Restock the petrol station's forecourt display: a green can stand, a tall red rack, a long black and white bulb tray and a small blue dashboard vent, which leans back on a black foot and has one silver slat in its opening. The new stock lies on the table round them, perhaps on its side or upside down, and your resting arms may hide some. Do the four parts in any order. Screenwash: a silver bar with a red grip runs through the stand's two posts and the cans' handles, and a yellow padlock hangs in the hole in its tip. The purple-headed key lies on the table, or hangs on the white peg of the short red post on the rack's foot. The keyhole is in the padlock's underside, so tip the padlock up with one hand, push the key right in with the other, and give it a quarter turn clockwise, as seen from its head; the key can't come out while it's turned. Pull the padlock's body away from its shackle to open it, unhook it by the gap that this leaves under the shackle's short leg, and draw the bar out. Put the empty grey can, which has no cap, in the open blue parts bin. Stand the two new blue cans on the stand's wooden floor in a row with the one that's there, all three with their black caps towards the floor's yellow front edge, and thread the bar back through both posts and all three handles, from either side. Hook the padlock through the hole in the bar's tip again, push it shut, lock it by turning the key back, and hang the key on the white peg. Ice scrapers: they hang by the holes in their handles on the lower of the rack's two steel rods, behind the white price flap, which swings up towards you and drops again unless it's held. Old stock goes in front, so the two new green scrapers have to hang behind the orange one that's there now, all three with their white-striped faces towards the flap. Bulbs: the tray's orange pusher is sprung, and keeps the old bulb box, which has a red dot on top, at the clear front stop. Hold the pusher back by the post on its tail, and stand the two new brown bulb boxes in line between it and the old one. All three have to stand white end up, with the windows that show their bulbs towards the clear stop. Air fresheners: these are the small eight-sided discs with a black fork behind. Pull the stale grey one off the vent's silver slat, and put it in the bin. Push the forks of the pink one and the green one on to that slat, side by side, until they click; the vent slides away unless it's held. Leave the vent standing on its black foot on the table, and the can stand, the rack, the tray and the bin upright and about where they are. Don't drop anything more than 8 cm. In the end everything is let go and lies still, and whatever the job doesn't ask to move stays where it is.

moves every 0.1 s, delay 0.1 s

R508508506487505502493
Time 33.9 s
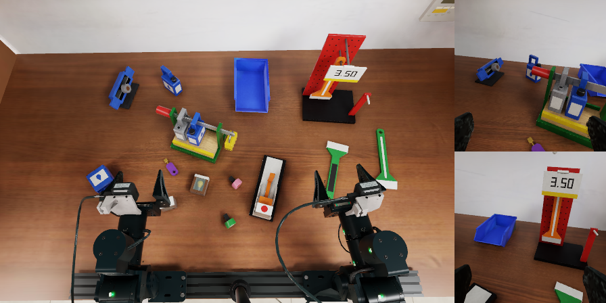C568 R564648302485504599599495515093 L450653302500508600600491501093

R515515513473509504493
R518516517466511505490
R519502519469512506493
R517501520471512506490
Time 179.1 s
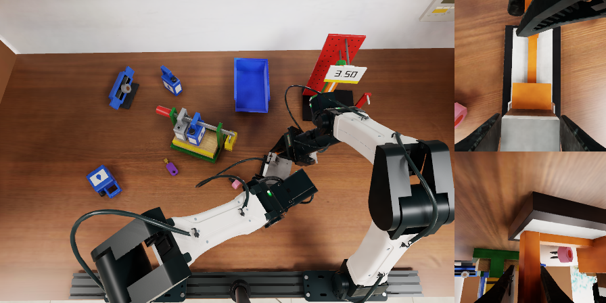C568 R533685323430571494509500400019 L530682302514587547596500472052

hold
hold
hold
L502472497502500497500
L504444495503499494500
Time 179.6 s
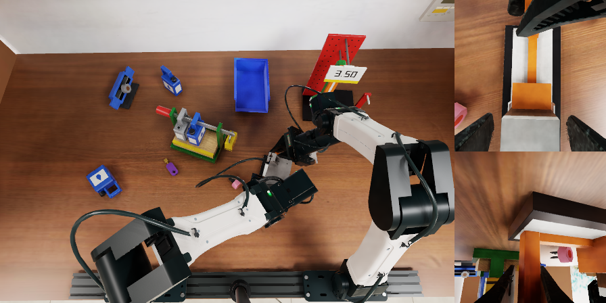C568 R533685323430571494509500400019 L529682301513587547596501472060

L478440501504495495500
L456444511507491495500
R497498495501500500506 L433461511505488498500
R495495489502500501506 L422477508503488501500
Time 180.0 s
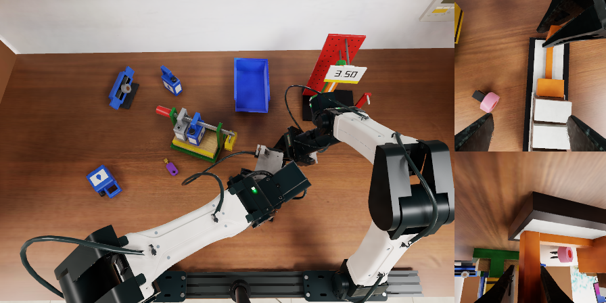C568 R533685323430571494509500400020 L520668302512586549598499478060

R493496485501500501509 L424480506502489501500
R490500483499499500506 L426478505502491501500
R490504484497499500509 L428478505502492501495
R491506483497498500507 L429479503501493501495
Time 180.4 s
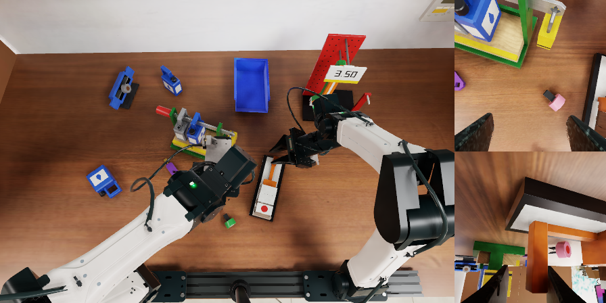C568 R533682321429571497507504400032 L492661306502585553600500496059

R504493490498499500500 L431477504501493500495
R518481496499499500500 L432474505502494500500
R523473501508494497500 L434471507503495500500
R524467511520489495500 L435467508504496500500
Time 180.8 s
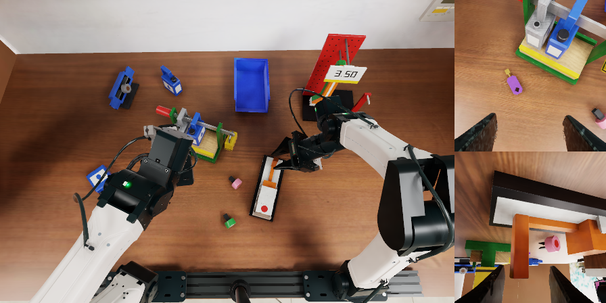C568 R535679318430571495507500400037 L466653309493583555599500513054

R506474505529480494540 L436468510504497500500
R492483500534474493540 L437468512504497500500
R485489498536471492521 L444482510504496501500
R483494494536470491500 L451495510504494502500
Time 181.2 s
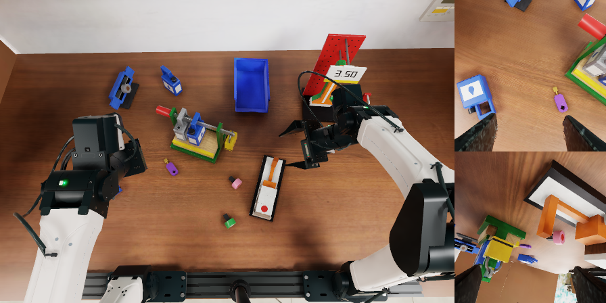C568 R538668322433574508522530407077 L439646311483582555596500529054

R485498493535471491500 L493515507509492503500
R486500494535471490500 L531532501513490504500
R486503494535471490500 L553552491511486504500
R485505494536471489500 L548555489512478505500
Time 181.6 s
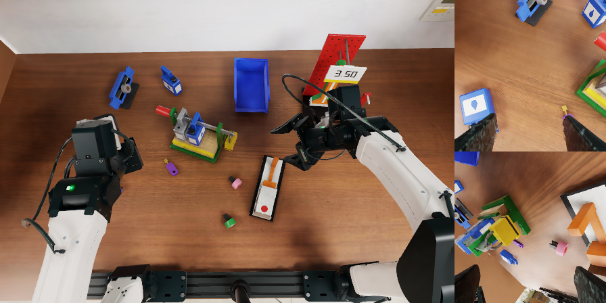C568 R534663323434572521546561436079 L440653315478575562595501533054

R485507494536471489500 L540554489513473505500
R485509494536471489500 L536552490516471506500
R484510493536471490500 L526545495518472505500
R482511491535470491500 L519540500519475504500
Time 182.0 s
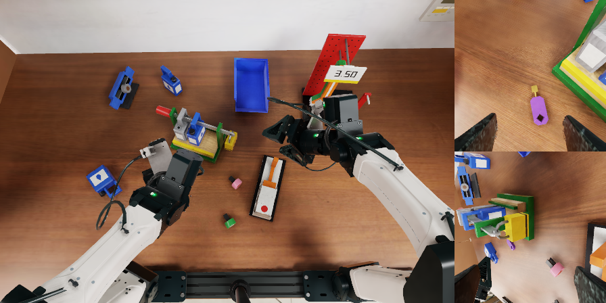C568 R530661325432565534563576481079 L460674312465569564589504545054

R481515490535470491500 L502527503514482503500
R480517490535470491500 L492518504509488501500
R480523488534470490500 L490504503506493501500
R480528488533469490500 L491501500503496502500
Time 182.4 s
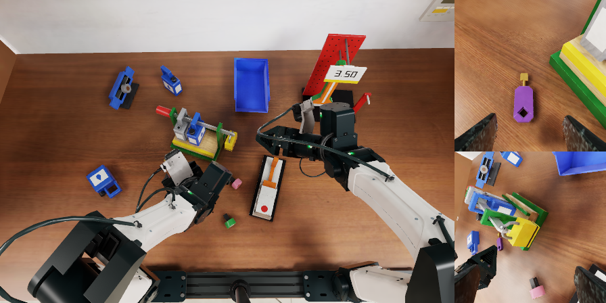C568 R526661327427554542568568528079 L464685314454561564581500558054

R479532488533469490500 L494500498502498502500
R479537487533469490500 L495500498
R479538485533469490500 L495499498
R479538485534469490500 L496499499
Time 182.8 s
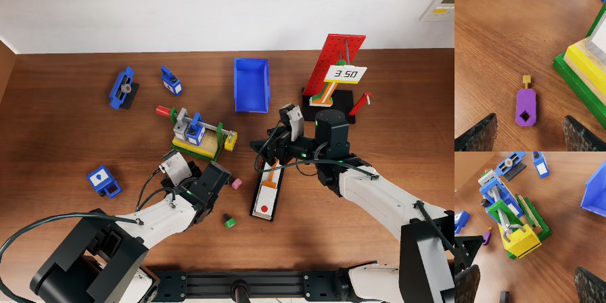C568 R522664329421542544560541569079 L463686314453560565580499559054

R473535490534471490500 L496499499
R466532495534472491500 L498499499
R472531496521480493500 L499500500
R480527500509488495500
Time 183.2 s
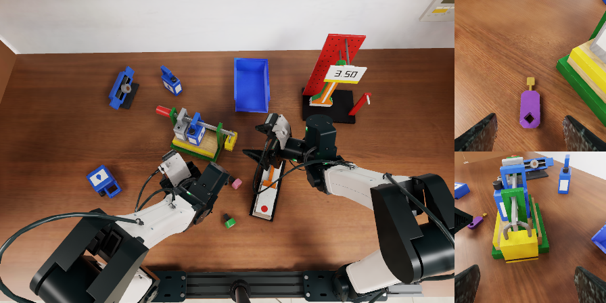C568 R516671330414534538542506590079 L462685314451559565580500560054

R487515501503494498500
R489509499502495499500
R490510496500495499500
R490510496499496499500
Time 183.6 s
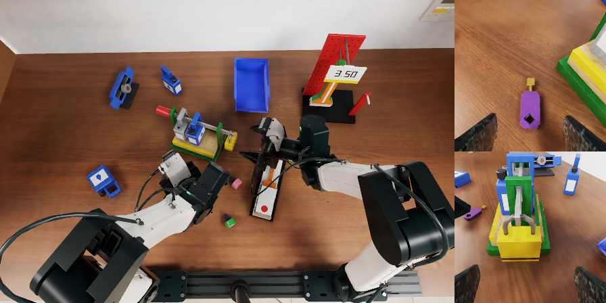C568 R514673331413534536538500592079 L462685314451559565580500560054

R490510496499496499500
R490511496499496499500
R493509497499497499500
R496505498
